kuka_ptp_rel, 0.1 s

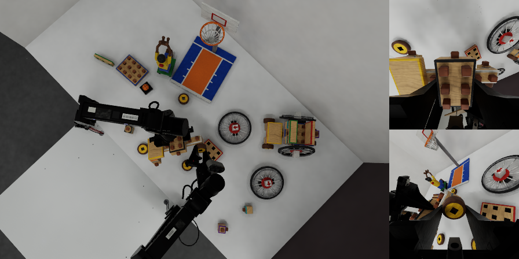R joints 2 55 40 -17 -44 22, 284 -172 170, 56 72 -42, 32 -65 -68, 51. L joints -54 117 122 -77 13 -111, 240 -87 183, -2 -38 -93, 83 -53 20, 63. Camera 244 -179 1233, 8 7 -99, 71 -70 0

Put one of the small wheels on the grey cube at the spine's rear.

R: PTP_REL {A1 0.74, A2 -0.36, A3 0.27, A4 -0.59, A5 1.48, A6 0.12}
R: GRIP(10.0)
L: PTP_REL {A1 0.05, A2 0.06, A3 0.20, A4 -0.17, A5 0.00, A6 0.10}
L: GRIP(22.2)
